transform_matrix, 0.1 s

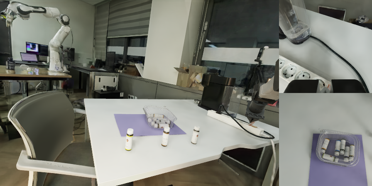R 468 -481 65, 51 -65 -57, -78 -62 1, 0. Camera -80 371 307, 94 -28 -20, -26 -96 12
matrix: 0.359 -0.782 0.510 0.468 -0.440 -0.623 -0.647 -0.481 0.824 0.008 -0.567 0.065; gripper: 0.000

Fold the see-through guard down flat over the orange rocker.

matrix: 0.398 -0.783 0.478 0.456 -0.480 -0.622 -0.618 -0.474 0.781 0.016 -0.624 0.053
